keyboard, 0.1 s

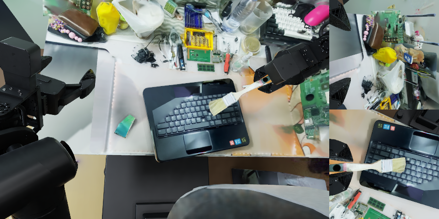R 395 536 219, -2 100 0, -45 0 89, 19. L -127 529 234, 22 59 77, 97 -2 -26, 92. Camera 707, 19 95 23, 98 -20 0

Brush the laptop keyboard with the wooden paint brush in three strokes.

R> a14 f1 s5 x7
